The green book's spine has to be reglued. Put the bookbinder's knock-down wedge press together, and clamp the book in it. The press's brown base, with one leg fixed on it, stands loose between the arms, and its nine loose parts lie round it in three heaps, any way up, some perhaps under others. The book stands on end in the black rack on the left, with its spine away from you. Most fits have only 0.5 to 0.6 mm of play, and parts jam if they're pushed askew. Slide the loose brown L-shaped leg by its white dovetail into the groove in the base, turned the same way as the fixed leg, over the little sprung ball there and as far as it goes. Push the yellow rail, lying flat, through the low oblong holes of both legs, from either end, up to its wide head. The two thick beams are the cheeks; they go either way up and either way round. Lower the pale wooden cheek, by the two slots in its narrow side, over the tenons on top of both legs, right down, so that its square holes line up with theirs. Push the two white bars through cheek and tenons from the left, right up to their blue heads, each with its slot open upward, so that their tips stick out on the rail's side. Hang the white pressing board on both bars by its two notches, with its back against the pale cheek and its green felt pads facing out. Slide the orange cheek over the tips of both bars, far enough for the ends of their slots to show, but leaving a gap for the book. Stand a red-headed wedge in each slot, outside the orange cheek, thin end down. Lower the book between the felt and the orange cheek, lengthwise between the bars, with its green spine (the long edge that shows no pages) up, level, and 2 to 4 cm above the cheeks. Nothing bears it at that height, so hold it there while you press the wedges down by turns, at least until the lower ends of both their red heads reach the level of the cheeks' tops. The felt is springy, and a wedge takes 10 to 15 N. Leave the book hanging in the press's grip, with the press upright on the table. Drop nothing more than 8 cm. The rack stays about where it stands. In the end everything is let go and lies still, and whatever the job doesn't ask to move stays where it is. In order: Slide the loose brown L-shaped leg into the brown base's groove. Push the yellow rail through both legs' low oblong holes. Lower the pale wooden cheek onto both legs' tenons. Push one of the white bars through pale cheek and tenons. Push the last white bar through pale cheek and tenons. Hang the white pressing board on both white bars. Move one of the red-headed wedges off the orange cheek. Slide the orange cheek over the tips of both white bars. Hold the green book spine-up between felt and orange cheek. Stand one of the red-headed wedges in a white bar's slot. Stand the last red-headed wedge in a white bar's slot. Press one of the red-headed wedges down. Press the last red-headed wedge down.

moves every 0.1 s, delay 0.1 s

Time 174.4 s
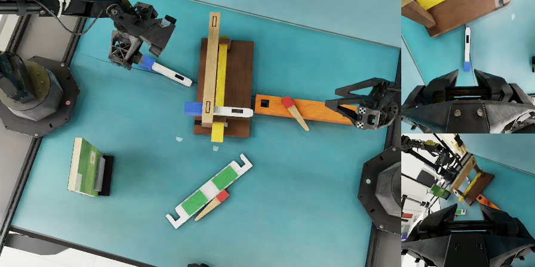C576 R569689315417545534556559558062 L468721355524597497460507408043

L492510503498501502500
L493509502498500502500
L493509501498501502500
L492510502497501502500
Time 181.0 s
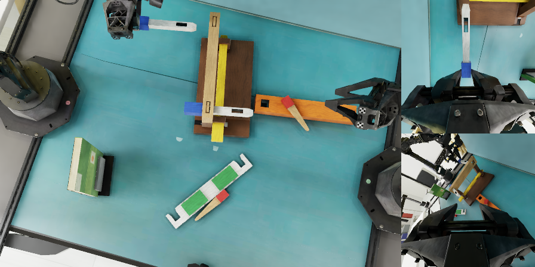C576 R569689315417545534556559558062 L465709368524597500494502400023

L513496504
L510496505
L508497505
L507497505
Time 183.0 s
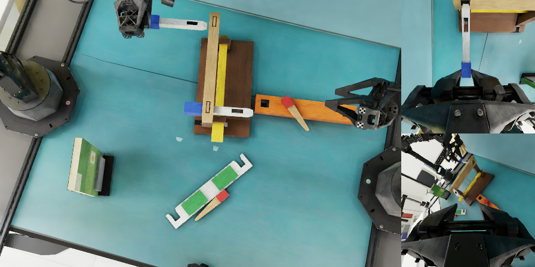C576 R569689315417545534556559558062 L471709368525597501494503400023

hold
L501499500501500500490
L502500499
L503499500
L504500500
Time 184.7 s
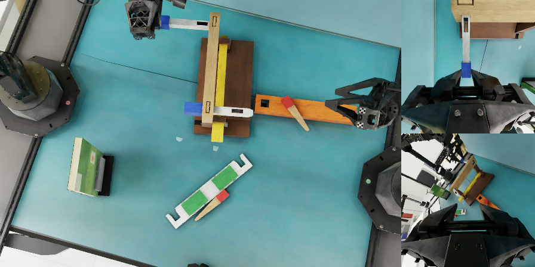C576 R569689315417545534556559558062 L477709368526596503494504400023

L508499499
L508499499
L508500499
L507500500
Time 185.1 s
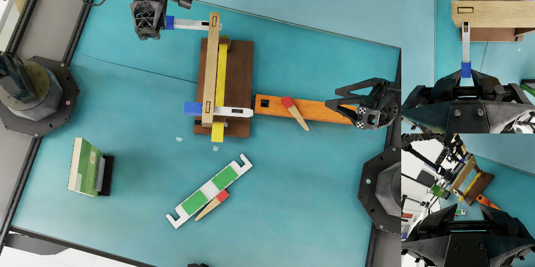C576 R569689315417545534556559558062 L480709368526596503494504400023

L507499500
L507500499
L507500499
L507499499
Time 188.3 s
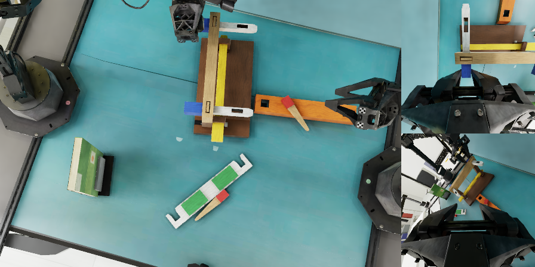C576 R569689315417545534556559558062 L500709367526597503494504400023

L501498500
hold
L501498500
hold
L501498500
hold
L501499500500500500515
L501499499500500500515
L500499499500500500513
hold
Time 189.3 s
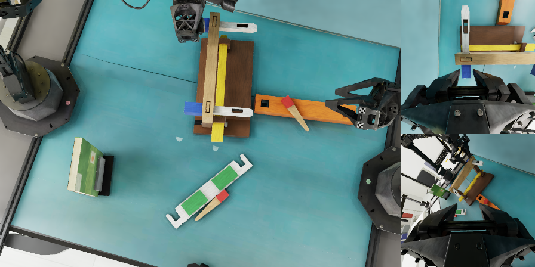C576 R569689315417545534556559558062 L501708366526596503494504400036

L498501500
hold
L498501500
L498501501
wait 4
R496488513502504503500 L497490501
R492477525504508505500 L494481501
R489468534505511507500 L491464499
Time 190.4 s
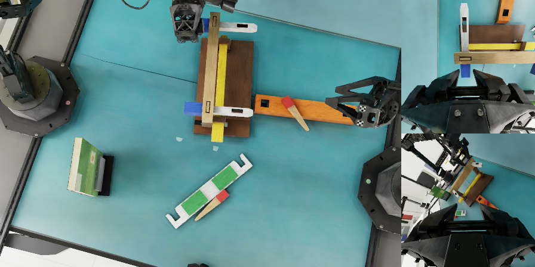C576 R569687317417543537556560557062 L500708366525597502494504400037

R488465536504511508500 L489452499
R486459541503514511500 L480446490500499495500
R485454546503516513500 L471445482500499492500
R484453546501518514500 L463451473500500491500
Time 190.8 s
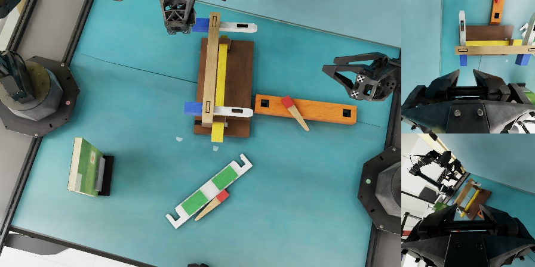C576 R565675330420532551558563551062 L495693364527596502494504400037

R484454545499518514500 L458459467498500492500
R485462537498516512500 L460472468498501494500
R487469529497513510500 L464481471498501495500
R488474524497512509500 L467487474498501495500
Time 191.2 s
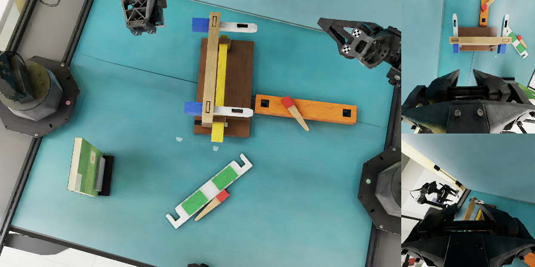C576 R560662345429522567557573537062 L482678354537593502495504400037

R491480515498508506500 L478493481498501497500
R490483514497508506500 L477496481498501497500
R487482516495509507500 L473498478498501497500
R486483515495509507500 L472497478498502497500
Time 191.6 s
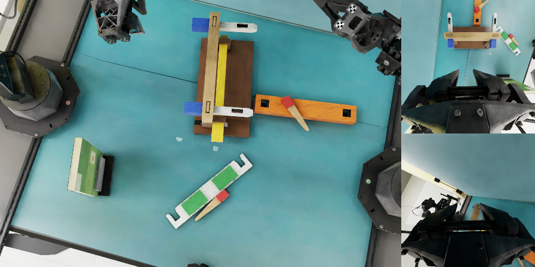C576 R556657352436521574555580525062 L472673348543590501496504400037

R483484514492511508500 L483501485
R480485513490512509500 L494505493
R475493509486513508500 L500507497
R474498505484512507500 L500507498
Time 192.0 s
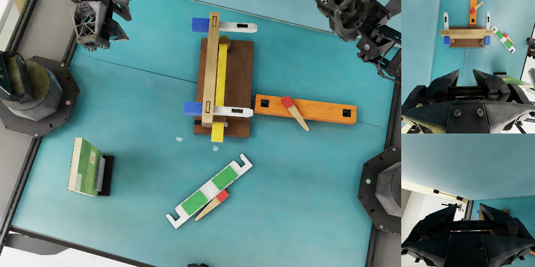C576 R552655357445524580550586509062 L467671344547588501495503400037

R471504497483511505500 L501507498
R470507492482510504500 L501507498
R468510485482508504500 L501506499
R469513481482507502500 L501504499
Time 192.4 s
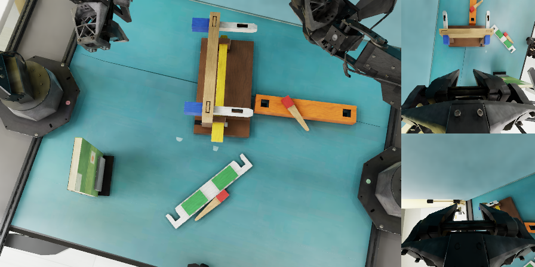C576 R541659357456542580543587477062 L466672343546589500494503400037

R478507484488504501500 L501502499
R480506481489503500500
R479508478488502500500
R479509478488502500500
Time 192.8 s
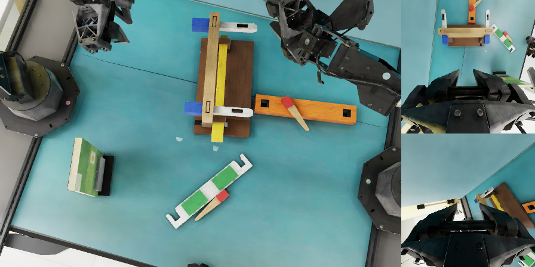C576 R533666351462557573541581458062 L467672343545589499494502400037

R479509474488501499500
R479510472488501499500
R479511471488501498500
R480512468488500497500
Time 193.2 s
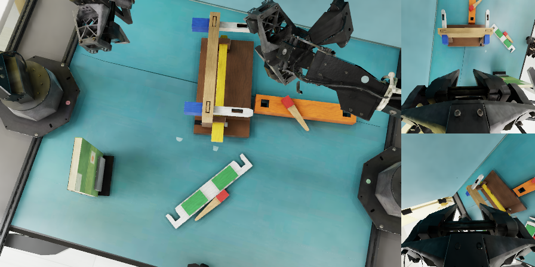C576 R527673344466569563542572445062 L467672343545589499494502400037

R482511467489500497500
R483511466489500497500
R487505475492499499500
R489505476493499498500
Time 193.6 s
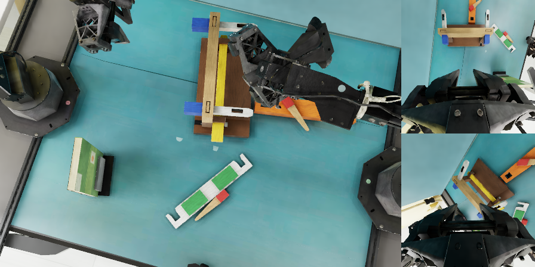C576 R521681332471581551545559433062 L467672343545589499494502400037

R488507473492499497500
R487510466490498496500
R489504473493498498500
R491505473494498498500
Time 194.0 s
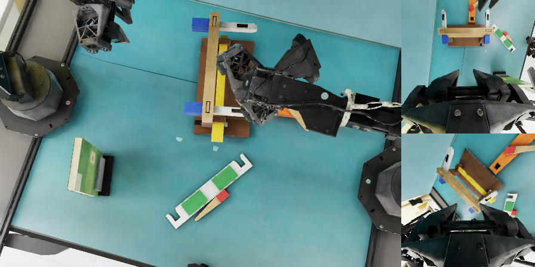C576 R517688322476589539549546426062 L467672343545589499494502400037

R491507471493498497500
R490511465491498496500
R492505473494498497500
R494506474494498497500
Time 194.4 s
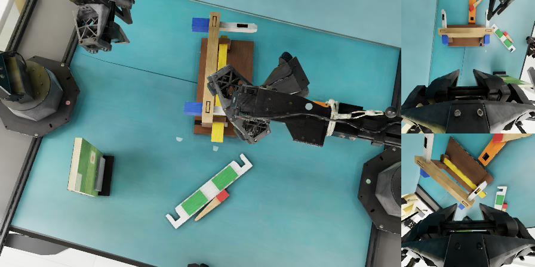C576 R515693313480593530553536423062 L467672343545589499494502400037

R495508471493498497500
R494512465492497496500
R495506473494498497500
R497507474494498497500
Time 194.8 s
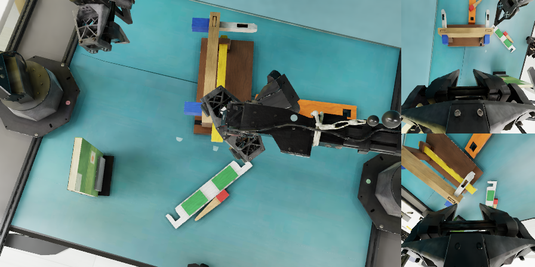C576 R513700301487597518557522421062 L467672343545589499494502400037

R498511473494498497500
R498516468493498496500
R499510474495498497500
R502514476496498497500
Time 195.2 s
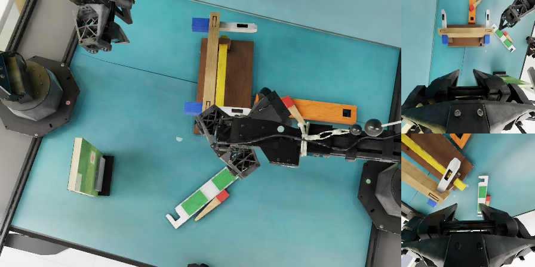C576 R512707292492599509559512420062 L467672343545589499494502400037

R505520478496498496500
R506525476495498496500
R505516482497499498500
R505513488498499499500
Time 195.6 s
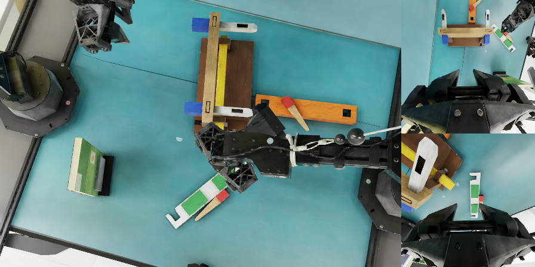C576 R513714285497600503561504421062 L467672343545589499494502400037

R506513492
R506512493500499499500
R505510493
R505505494
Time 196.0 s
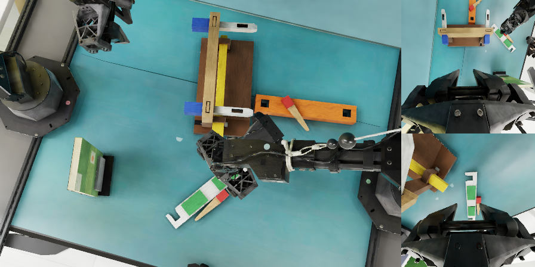C576 R514721282500600501562501421062 L467672343545589499494502400037

R505504496500500500500
R505503497
R504504499
R504503499
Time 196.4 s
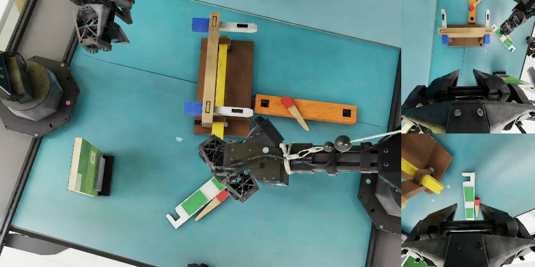C576 R515725280501600500562499421062 L467672343545589499494502400037

R504504499
R505502499
R504499499
R502496499
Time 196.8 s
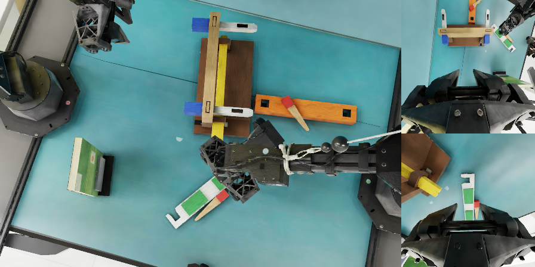C576 R516727280500600500562499421062 L467672343545589499494502400037

R502495500
R502496500
R501495499
R500495499
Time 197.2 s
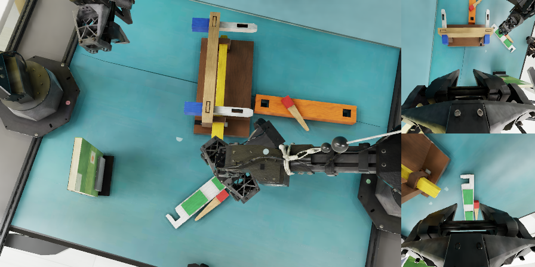C576 R517728280501600500561499421062 L467672343545589499494502400037

R499495500
R500497501
R499497501
hold
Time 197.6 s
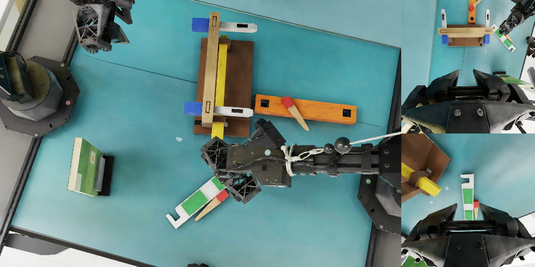C576 R517726280500600500562500421062 L467672343545589499494502400037

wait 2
R500510500
R499520501499500499500
R500525500
R501522501
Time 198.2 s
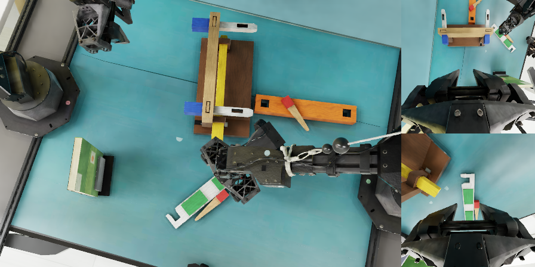C576 R516728280499600500562501421062 L467672343545589499494502400037

R501519500
R501517501
R502518501
R503517500
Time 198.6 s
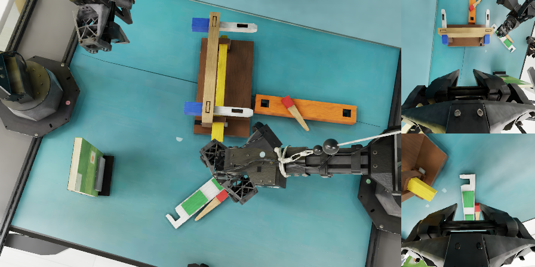C576 R516734280500600500562500421062 L467672343545589499494502400037

R502515500
R502514500
R502515501
R503515501
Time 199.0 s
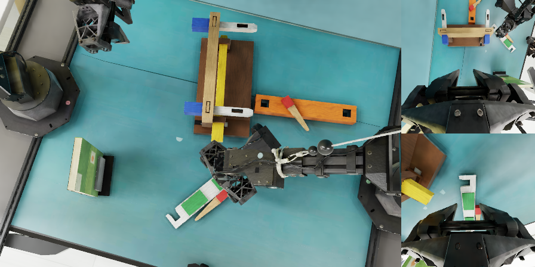C576 R516736280500600500561500421062 L467672343545589499494502400037

R502512501
R502509500
R502506501
R503507501
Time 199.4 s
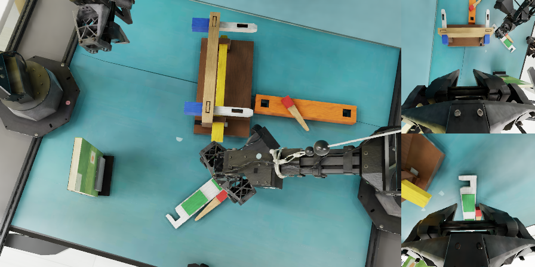C576 R516739280499600500562500421062 L467672343545589499494502400037

R502506501
R503506501
R501504500
R501503500
hold
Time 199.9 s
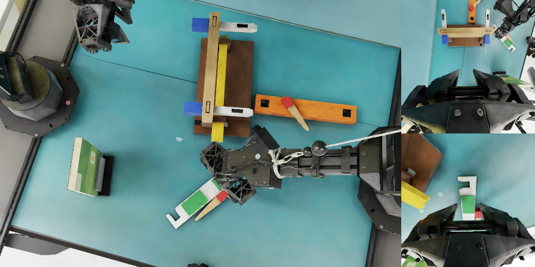C576 R516740280501600500562499421062 L467672343545589499494502400037

hold
hold
hold
R500500501500500500460
R500500501500500500460
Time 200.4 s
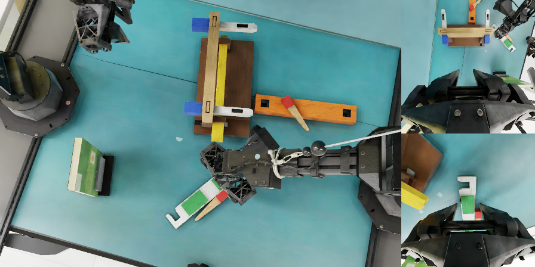C576 R516740280501600500562499422056 L467672343545589499494502400037

R501500501500500500460
R501500501500500500462
R500500501500500500461
R500500500500500500461
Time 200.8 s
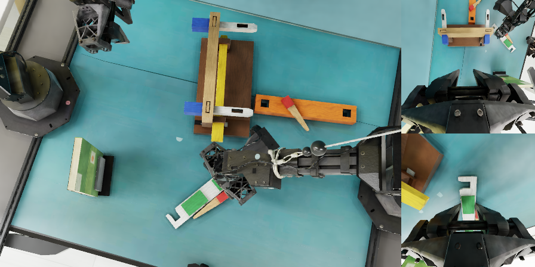C576 R516740280501600500562499422039 L467672343545589499494502400037

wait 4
R500489500
R500478501
R499465500498502501490
R496454498496503503490
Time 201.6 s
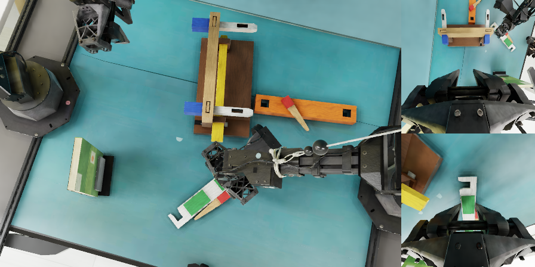C576 R518739280503600499562497421039 L467672343545589499494502400037

R494458494491508505490
R495466492487512506490
R494475490485514506490
R494478490484515507490
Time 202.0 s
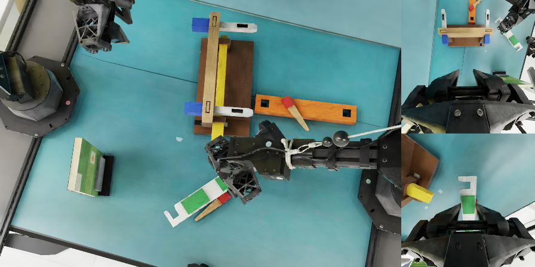C576 R518727278500599487553489416039 L467672343545589499494502400037

R495479489483515506490
R495480489483515506490
R494479491483516506490
R493479493484516507490
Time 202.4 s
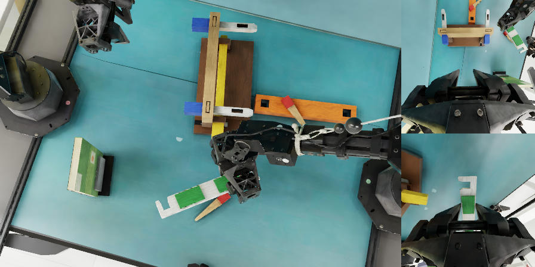C576 R517722275491594468538474411039 L467672343545589499494502400037

R491478494484516507490
R491478495484516507490
R489477497484516507490
R488475499484517508490
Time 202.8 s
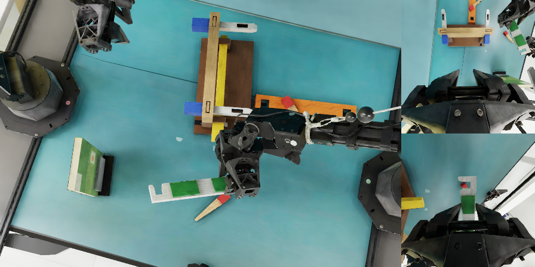C576 R515717273478586454523459412039 L467672343545589499494502400037

R488474502484517508490
R488474503485517508490
R488474506485517507490
R488474508485517508490
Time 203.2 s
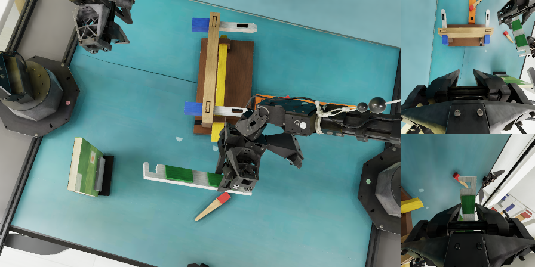C576 R512711274464576446511446417039 L467672343545589499494502400037

R488473510485517508490
R488472512485518508490
R488472514485518508490
R489472516485518508490
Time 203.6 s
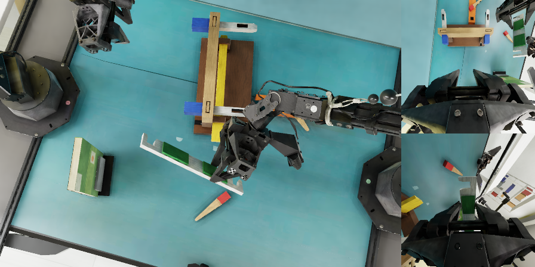C576 R508703279445561443499431427039 L467672343545589499494502400037

R490473518485518508490
R491473520485518508490
R492473523485518509490
R493473523485517509490
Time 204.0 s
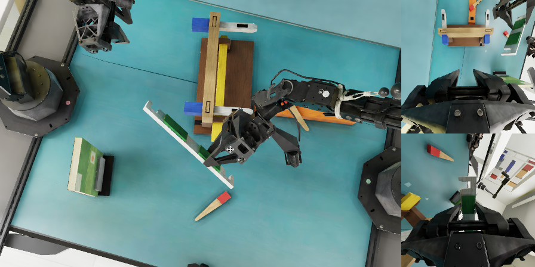C576 R505697284431549447492421439039 L467672343545589499494502400037

R495475526485518508490
R496476528485518508490
R497477529485518509490
R499478531485518509490
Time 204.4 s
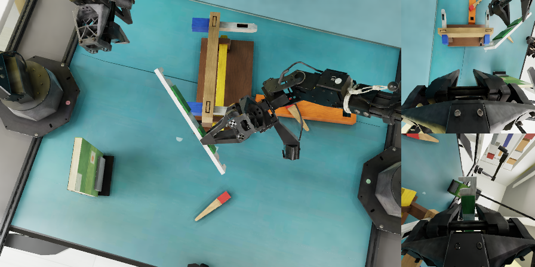C576 R504690295415532457488410457039 L467672343545589499494502400037

R501480532485518509490
R503481533485518509490
R505484536486518509490
R507485537486518509490
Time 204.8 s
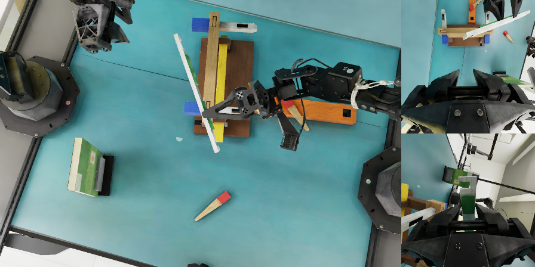C576 R505685306406518472489404475039 L467672343545589499494502400037

R509491538486519509490
R511494538486519510490
R513505536488518509490
R512514533489516507490
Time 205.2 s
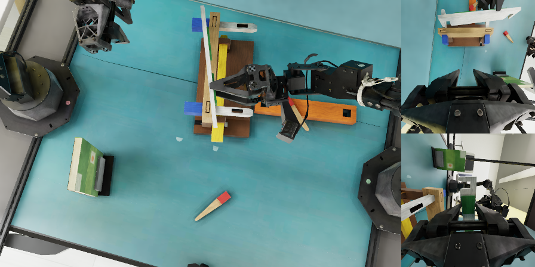C576 R508684319400506492494401491039 L467672343545589499494502400037

R509514525491512506490
R506516515493507504490
R503517508496504503490
R502516504497503502490
